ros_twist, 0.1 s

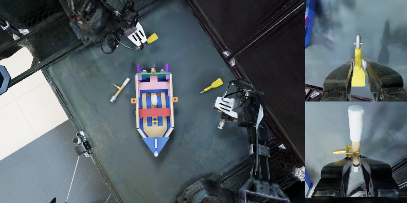R 246 -202 89, -17 -22 -96, 59 -81 8, 10. L 128 246 75, 12 -26 -96, 0 97 -26, 10. Camera -4 -55 863, 5 8 -100, 85 -52 0

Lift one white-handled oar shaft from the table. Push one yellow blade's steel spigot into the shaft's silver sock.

right_twist: {linear: {x: -0.087, y: 0.062, z: 0.095}, angular: {x: 0.26, y: -0.50, z: -0.09}}
right_gripper: {position: 0.000}
left_twist: {linear: {x: -0.017, y: -0.047, z: 0.057}, angular: {x: -0.51, y: -0.10, z: 0.22}}
left_gripper: {position: 0.000}
